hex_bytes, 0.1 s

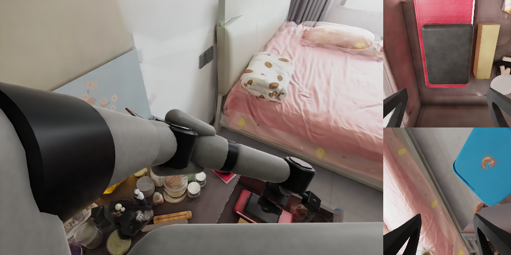R 514 539 95, 59 77 25, -71 64 -29, 59. L 252 605 261, 0 100 1, -55 1 -84, 88. Base. Camera 625, 0 72 69, 100 1 0

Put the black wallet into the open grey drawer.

80080080080080080056680F819720800800800001800800800
